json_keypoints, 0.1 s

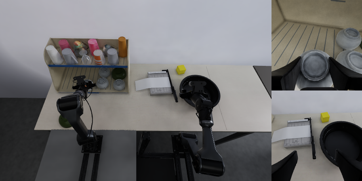R 261 -322 281, 76 -2 -65, -2 -100 0, 80. L 431 399 121, 81 18 -56, 19 -98 -4, 56. Camera -181 33 1017, 52 -2 -86, -1 -100 2
{"right": {"points": [169.3, -320.2, 358.4, 261.6, -272.4, 280.4, 259.6, -372.2, 280.7]}, "left": {"points": [334.0, 377.6, 188.6, 438.2, 361.9, 120.0, 423.8, 436.0, 122.7]}}

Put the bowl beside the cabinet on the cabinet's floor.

{"right": {"points": [169.5, -320.2, 358.6, 261.7, -272.0, 280.4, 259.7, -372.6, 280.7]}, "left": {"points": [354.8, 391.9, 181.2, 453.7, 399.4, 111.6, 445.7, 432.5, 112.2]}}
